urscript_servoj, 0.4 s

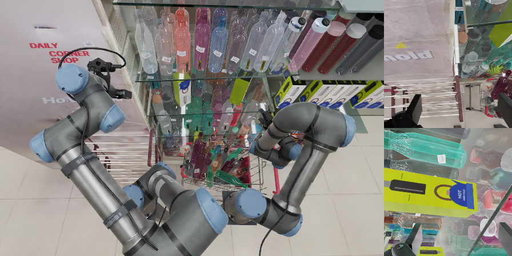R joints -113 -139 -131 72 136 64, 509 -399 99, 89 41 -21, -10 -28 -96, 87. L joints -46 -54 -111 -84 71 41, 375 310 422, 48 0 -88, -2 -100 -1, 88. Camera -105 3 1081, 46 0 -89, 2 -100 1
servoj([-1.9718, -2.4299, -2.2794, 1.2644, 2.3796, 1.1166]) # right
rq_move(2) # right
servoj([-0.7945, -0.9389, -1.9385, -1.4635, 1.2331, 0.7174]) # left
rq_move(0) # left

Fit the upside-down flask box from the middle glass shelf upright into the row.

servoj([-1.7885, -2.4231, -2.2675, 1.2674, 2.2142, 1.4492]) # right
rq_move(0) # right
